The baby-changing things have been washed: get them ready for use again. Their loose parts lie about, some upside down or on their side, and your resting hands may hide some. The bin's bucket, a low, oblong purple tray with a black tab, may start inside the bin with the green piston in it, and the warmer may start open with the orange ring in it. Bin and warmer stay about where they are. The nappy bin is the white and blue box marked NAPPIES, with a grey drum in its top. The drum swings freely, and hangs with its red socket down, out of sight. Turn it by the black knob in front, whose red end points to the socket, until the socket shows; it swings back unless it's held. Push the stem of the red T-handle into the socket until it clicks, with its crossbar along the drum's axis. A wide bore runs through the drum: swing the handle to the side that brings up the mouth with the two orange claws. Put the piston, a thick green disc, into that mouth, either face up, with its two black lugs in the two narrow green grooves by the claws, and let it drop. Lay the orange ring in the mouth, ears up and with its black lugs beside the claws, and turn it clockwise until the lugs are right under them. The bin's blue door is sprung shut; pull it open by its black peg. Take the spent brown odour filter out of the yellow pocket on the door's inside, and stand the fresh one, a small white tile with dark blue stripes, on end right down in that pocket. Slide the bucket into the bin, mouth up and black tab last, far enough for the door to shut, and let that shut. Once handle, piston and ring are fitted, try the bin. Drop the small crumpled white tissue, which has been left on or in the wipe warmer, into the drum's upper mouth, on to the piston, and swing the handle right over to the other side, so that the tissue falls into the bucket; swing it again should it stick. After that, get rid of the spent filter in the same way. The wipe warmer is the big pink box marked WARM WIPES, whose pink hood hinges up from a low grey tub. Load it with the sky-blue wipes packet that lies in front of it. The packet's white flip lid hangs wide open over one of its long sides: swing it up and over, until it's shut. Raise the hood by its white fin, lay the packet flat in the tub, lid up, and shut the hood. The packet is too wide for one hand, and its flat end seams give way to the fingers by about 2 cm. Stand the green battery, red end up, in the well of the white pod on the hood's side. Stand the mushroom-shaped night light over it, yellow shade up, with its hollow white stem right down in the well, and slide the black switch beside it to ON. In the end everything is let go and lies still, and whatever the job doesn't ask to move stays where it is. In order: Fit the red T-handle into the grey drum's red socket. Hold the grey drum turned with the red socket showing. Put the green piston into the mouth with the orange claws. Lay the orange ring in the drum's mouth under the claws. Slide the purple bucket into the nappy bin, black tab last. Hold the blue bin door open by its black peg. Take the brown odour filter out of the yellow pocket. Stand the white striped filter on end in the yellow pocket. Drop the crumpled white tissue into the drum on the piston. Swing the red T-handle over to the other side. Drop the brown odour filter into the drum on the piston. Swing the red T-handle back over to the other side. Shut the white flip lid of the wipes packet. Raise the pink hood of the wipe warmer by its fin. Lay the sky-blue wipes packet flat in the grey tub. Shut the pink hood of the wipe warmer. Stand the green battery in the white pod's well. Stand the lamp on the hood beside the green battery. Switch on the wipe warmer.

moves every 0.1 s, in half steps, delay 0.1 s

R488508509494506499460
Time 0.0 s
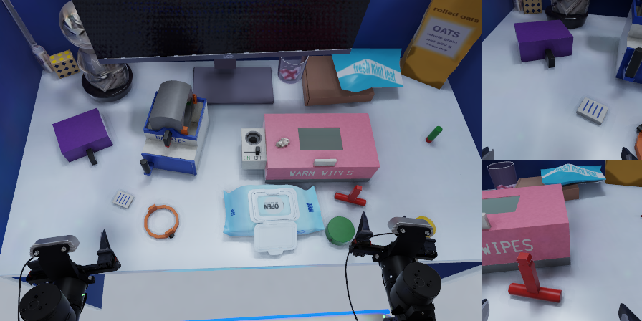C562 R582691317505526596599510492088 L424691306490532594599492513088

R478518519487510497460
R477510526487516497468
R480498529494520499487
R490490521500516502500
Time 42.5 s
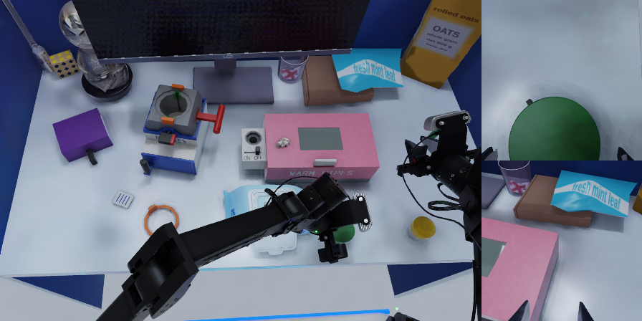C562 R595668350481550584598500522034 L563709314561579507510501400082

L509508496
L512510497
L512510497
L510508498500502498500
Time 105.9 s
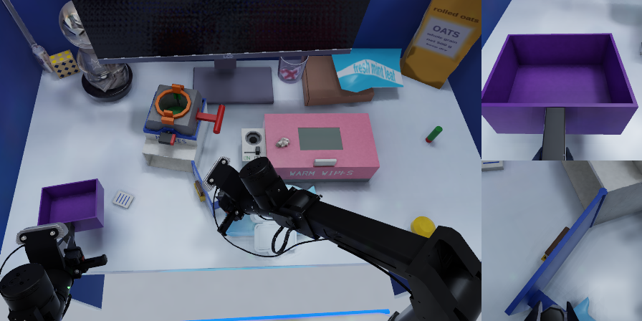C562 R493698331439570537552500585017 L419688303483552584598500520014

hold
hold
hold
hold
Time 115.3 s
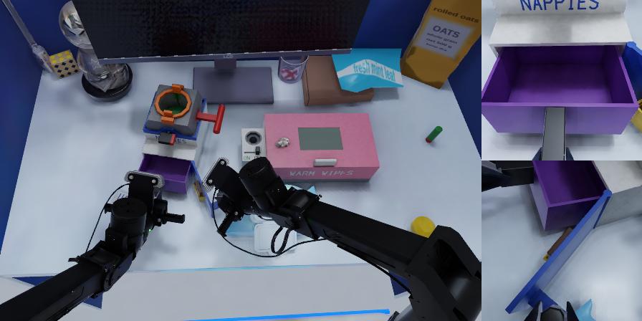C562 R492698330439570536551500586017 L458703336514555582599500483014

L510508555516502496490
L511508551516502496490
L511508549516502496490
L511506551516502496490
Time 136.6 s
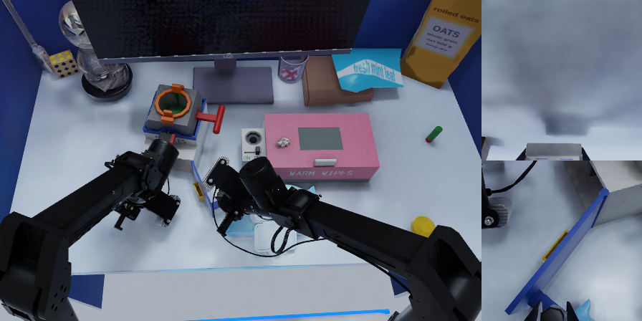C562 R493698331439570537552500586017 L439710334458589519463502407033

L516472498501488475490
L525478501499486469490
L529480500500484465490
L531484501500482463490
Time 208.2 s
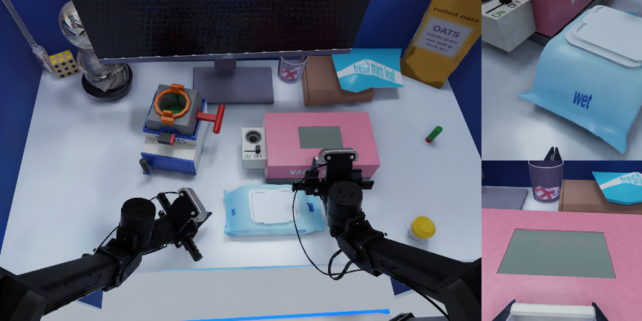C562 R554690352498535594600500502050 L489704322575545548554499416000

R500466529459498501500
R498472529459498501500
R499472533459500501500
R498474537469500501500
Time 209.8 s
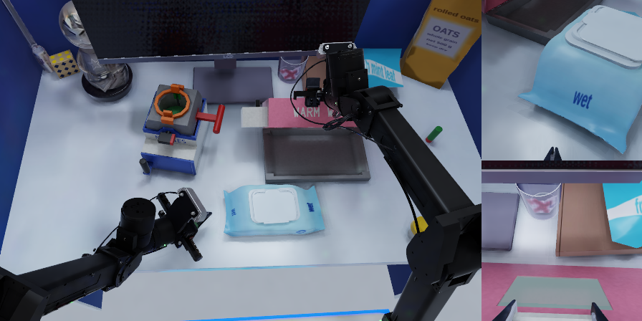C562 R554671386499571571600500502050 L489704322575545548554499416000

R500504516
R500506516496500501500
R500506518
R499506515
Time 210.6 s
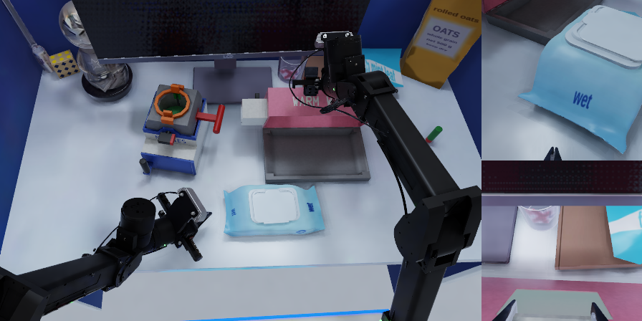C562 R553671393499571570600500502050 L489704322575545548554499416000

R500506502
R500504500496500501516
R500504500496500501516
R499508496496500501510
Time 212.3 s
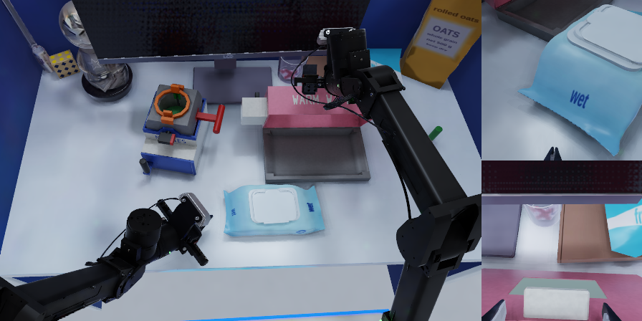C562 R553666387498573568600501502065 L490704320569546556563501422000

R507488439 L500496500500486498500
R505494433504500499500 L498498502500494500500
R505492429
R506504437510488500460
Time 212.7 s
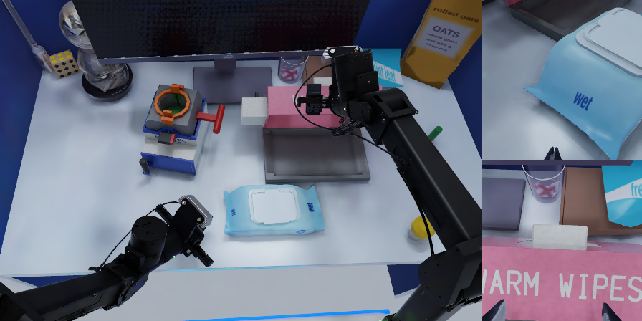C562 R554665374498574568600501503065 L490703320565545561569500427000

R511522440514478499460
R508520463512480499460
R506522470516474498468
R504532462518466498480
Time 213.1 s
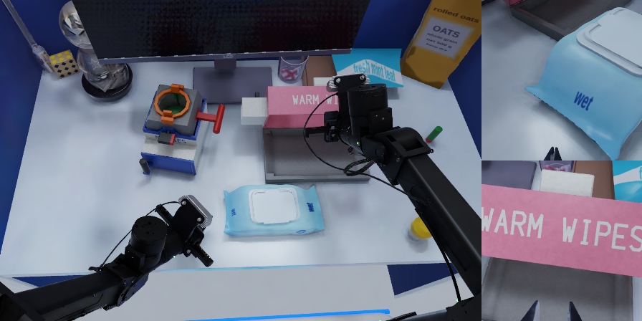C562 R555670362490570570599501513012 L490703320565546561569500427000

R502524471514474497500
R503520475516472498500
R504530464520466498500
R504526470514474497500
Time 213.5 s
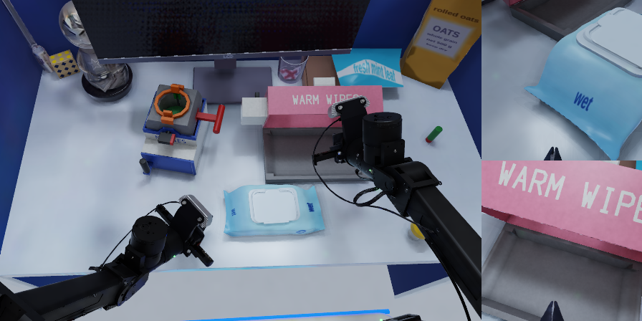C562 R556677355478565572595499531000 L490703320565546561569500427000

R500522471516470498500
R504530462520466500500
R503526469514472499500
R501524469516470496500
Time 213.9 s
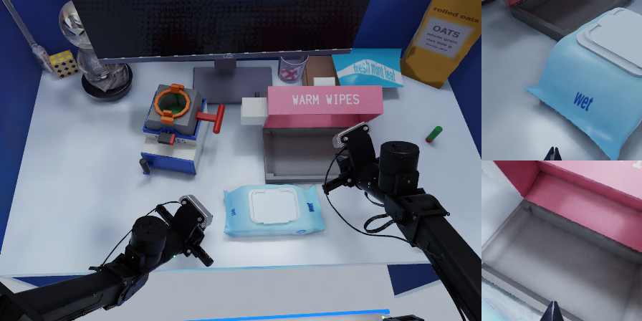C562 R558684347465560572588496547000 L490703320565546561569500427000

R503530460520464498500
R502530465514472497500
R500528465514470497500
R503532458518464498500
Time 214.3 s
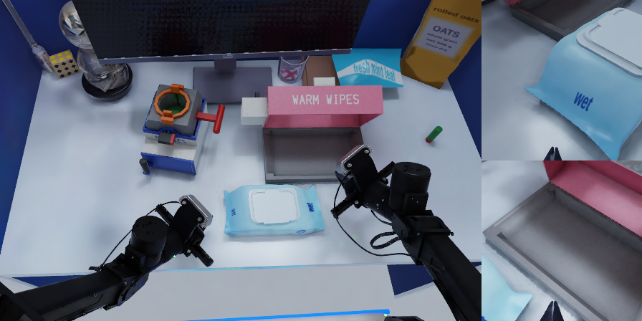C562 R559690340453556568579492561000 L490703320565546561569500427000

R502530465514472499500
R498526466516472498500
R501526467516470498500
R502532463512470497500
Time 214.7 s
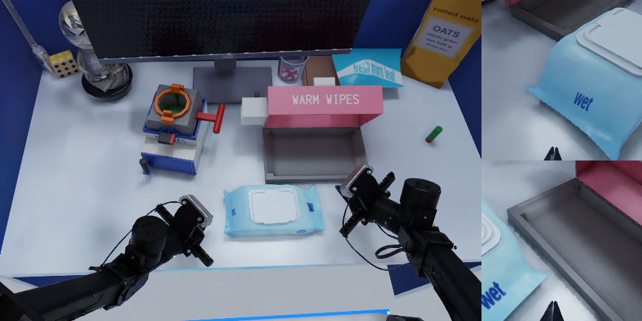C562 R560696333442551564568486572000 L490703320565546561569500427000

R497518476510480498500
R497514478508484500500
R500516480508484500500
R499518478506484501500
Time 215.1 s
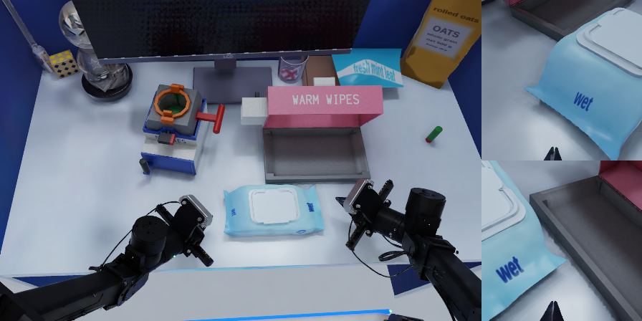C562 R561700329436549559559482579000 L490703320565546561569500427000

R498514480506486501500
R498512482504488501500
R498512482504488501500
R496512482504488501500
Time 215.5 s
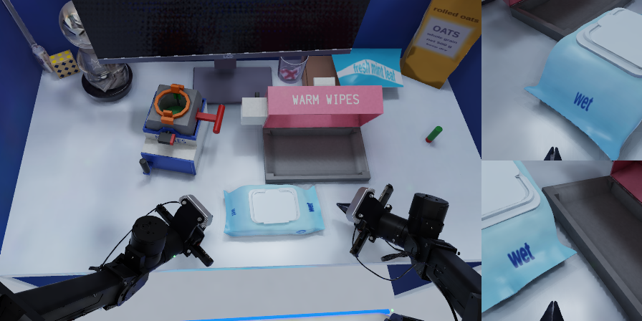C562 R561703326432547556554479582000 L490703320565546561569500427000

R496512480502488502500
R496508484502490502500
R497506488501494504500
R496502493
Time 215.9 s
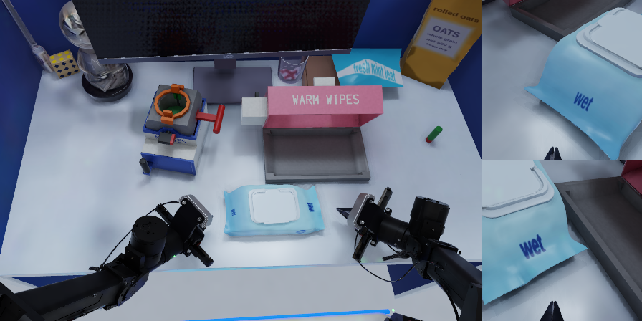C562 R561705325430547554549477584000 L490703320565546561569500427000

R494500493
R495498495
R495498495
R497498497
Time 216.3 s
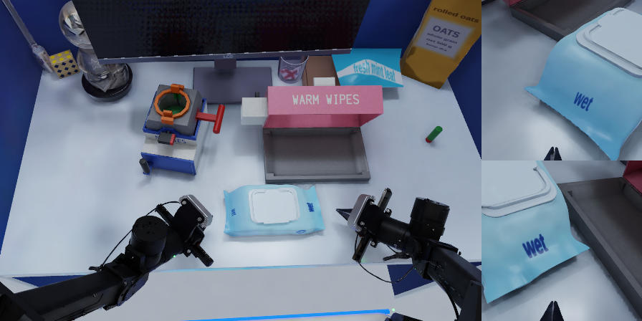C562 R561705324429546553549478584000 L490703320565546561569500427000

hold
hold
hold
hold
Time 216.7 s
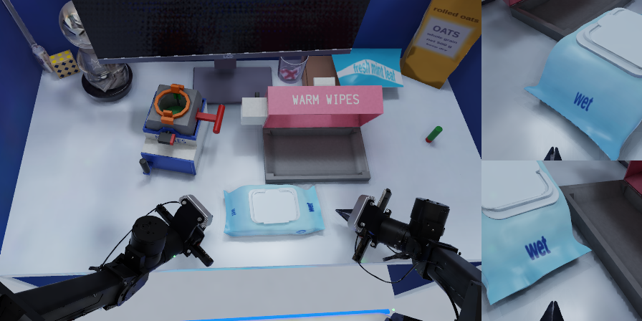C562 R561705324428545553549478585000 L490703320565546561569500427000

R493512504 L506510507
R486524509 L513522513
R483530514 L516528517
R486530520 L517526519
R488530519 L517524519503502497500
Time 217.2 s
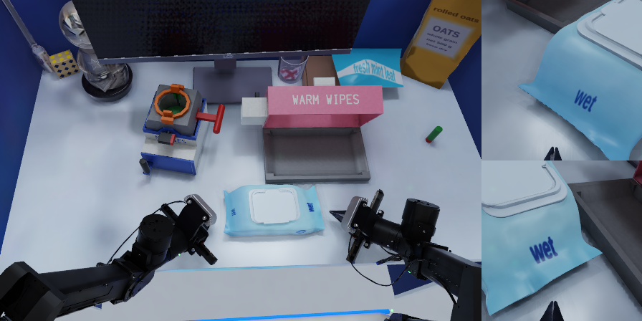C562 R558709325427545552547478585000 L492708322564547561568500427000

R488530519502506498500 L518524518
R485518514502506498500 L523512511
R479504509 L526500504
R479498507 L527494502
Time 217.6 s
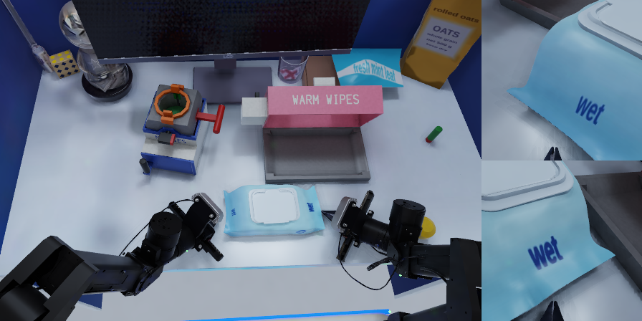C562 R554713326428545552548478585000 L496712324565546560568501426000

R480500504 L523498503
R489500507 L515502501
R491500504500502500500 L510504500
R490500502 L510502498498502498500
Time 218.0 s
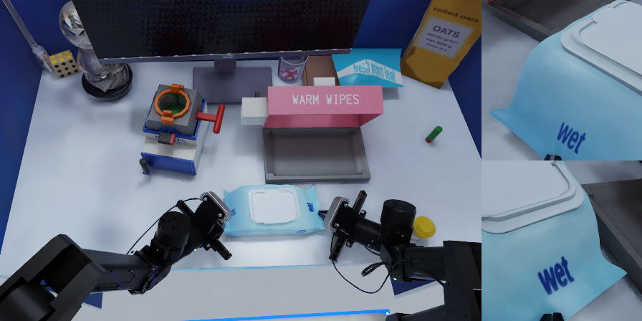C562 R550713326428545553548478585000 L500711325566545561568501426000

R490500500498500500500 L513502495
R487500499 L517502494499504496500
R483498496498496502500 L521500491499506496500
R485496495 L522496489499508496500
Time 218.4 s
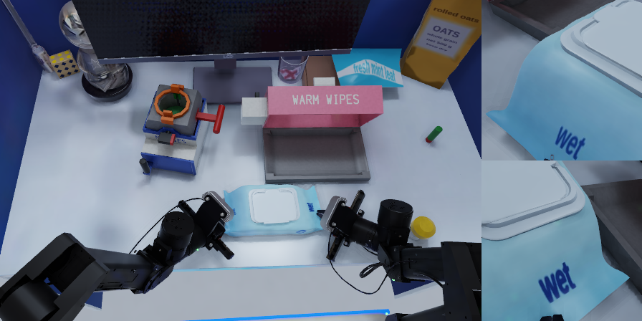C562 R549713327429546553549478584000 L500712325564545562569501427000

R484496493499494504500 L520494489499510496500
R484496493501494504500 L520494489499510494500
R486496493501494504500 L520494487499510494500
R486496493499494504500 L520494487499510494500
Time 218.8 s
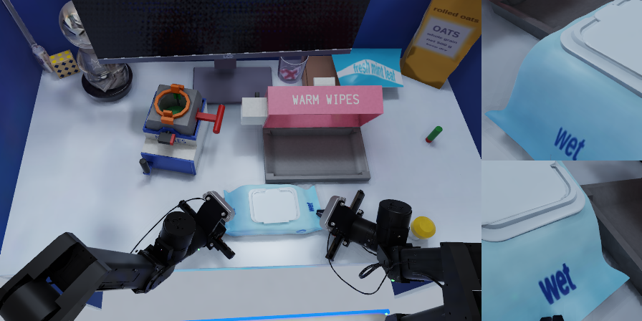C562 R549713327429546554549477584000 L500712325564546562569501428000

R486496493499494504500 L520494487499510494500
R486496493499494504500 L520494487499510494500
R486496493499494504500 L520494487499510494500
R486496493499494504500 L520492487499510494500
R474492483500486508500 L530486479500518490500
R462486476499478513500 L542480470499524488500
R452482468500472516500 L557474461500532484500
R440478460499466521500 L570468454500538480500
R440452460501466522500 L570444454501538479500
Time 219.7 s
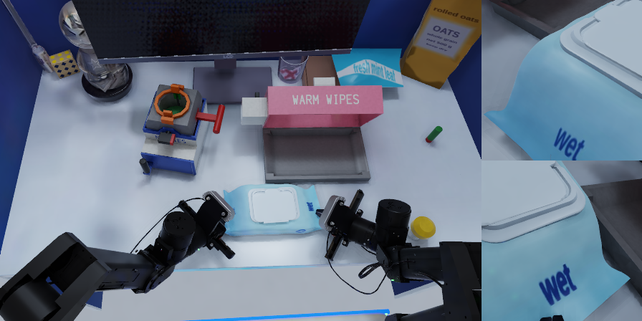C562 R549713327429546554549477584000 L500712326564546562569501428000

R442426460501466522500 L570418456501538479500
R442406462503464524500 L570396456505540476500
R441398466508464525500 L573384459508540474500
R451412474506464525500 L584396465507540476500
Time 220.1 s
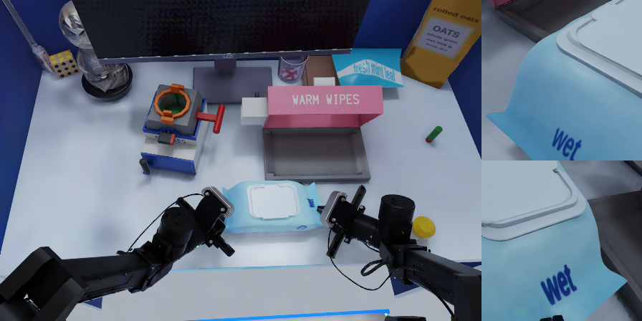C562 R548706327429546553549477584000 L500705325563547562570500428000

R463422482504466526500 L594406473507540476500
R480440494504466526500 L616424486507542476500
R491452506504466528500 L630436495506542474500
R479460499504466528500 L620444485506542474500
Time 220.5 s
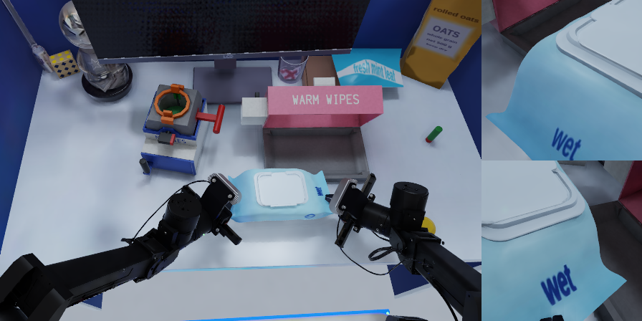C562 R553700332430546554550477584000 L505699331563547562570501428000

R477458499506466527500 L621442483506542474500
R485456507507466529500 L631440489506544474500
R478456501507466529500 L623440481506544474500
R476456501507468529500 L624440478507544476500
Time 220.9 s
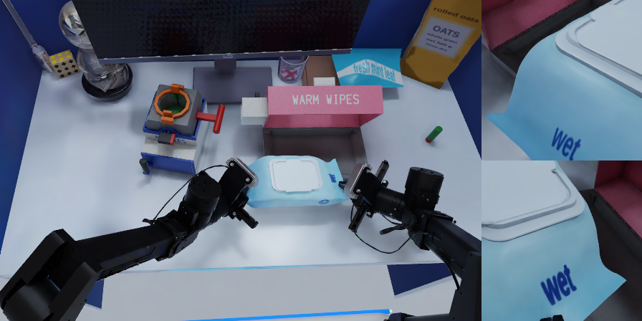C562 R561700340430546555551478583000 L513699339564547561569500428000

R482456510507470531500 L633440482507544476500
R474456502509468531500 L628440475508544474500
R472458504507470531500 L629440473508544474500
R478458513507470531500 L639440479506546474500
